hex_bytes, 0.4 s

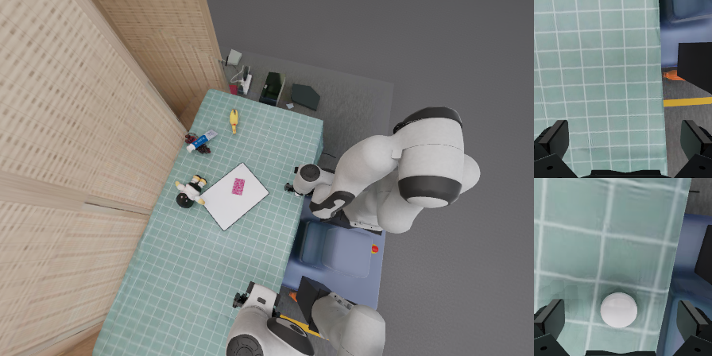R 159 1057 221, 1 100 -1, 98 -1 -18, 85. L -30 780 -206, 3 100 0, 92 -3 -38, 85. Camera 1076, 0 96 27, 100 0 0

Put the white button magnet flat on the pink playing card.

8007FE7F8800800800016800800800800800800000
